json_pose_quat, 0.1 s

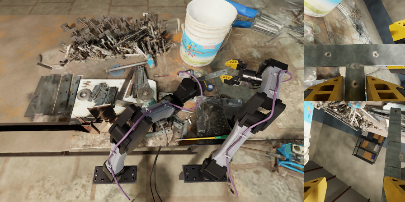R 457 -335 215, 53 82 -23, -83 43 -36, 61. L 403 -216 173, 63 -73 -26, -30 -54 78, 21. Camera -41 41 810, 48 -1 -88, -1 -100 0
{"right": {"position": [0.457, -0.335, 0.215], "rotation": [0.590, -0.498, 0.607, 0.189], "gripper": 0.061}, "left": {"position": [0.403, -0.216, 0.173], "rotation": [0.477, 0.792, 0.037, 0.379], "gripper": 0.021}}

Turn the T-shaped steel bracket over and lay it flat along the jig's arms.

{"right": {"position": [0.448, -0.366, 0.188], "rotation": [0.573, -0.480, 0.639, 0.182], "gripper": 0.062}, "left": {"position": [0.404, -0.217, 0.181], "rotation": [0.432, 0.802, 0.022, 0.413], "gripper": 0.000}}
